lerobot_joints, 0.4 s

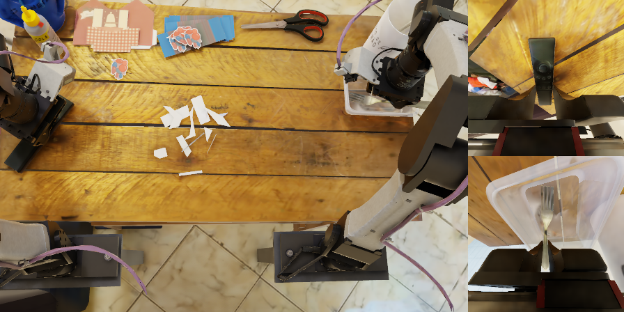R joints -20 110 77 -60 1 -94, 302 -408 39, -7 1 -100, 96 -26 -7, 11. L joints 13 91 49 -43 8 46, 240 321 20, 13 -10 -99, -55 -84 1, 37. Camera 0 -6 846, 23 -7 -97, -2 -100 7
{"right_j1.pos": -19.8, "right_j2.pos": 110.1, "right_j3.pos": 76.7, "right_j4.pos": -60.5, "right_j5.pos": 0.7, "right_j6.pos": -94.5, "right_grip.pos": 12, "left_j1.pos": 13.5, "left_j2.pos": 90.6, "left_j3.pos": 49.4, "left_j4.pos": -42.9, "left_j5.pos": 7.6, "left_j6.pos": 46.4, "left_grip.pos": 42}

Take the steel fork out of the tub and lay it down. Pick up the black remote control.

{"right_j1.pos": -19.8, "right_j2.pos": 109.7, "right_j3.pos": 78.0, "right_j4.pos": -62.0, "right_j5.pos": 0.7, "right_j6.pos": -94.1, "right_grip.pos": 0, "left_j1.pos": 13.2, "left_j2.pos": 89.5, "left_j3.pos": 50.9, "left_j4.pos": -45.1, "left_j5.pos": 7.6, "left_j6.pos": 45.7, "left_grip.pos": 0}
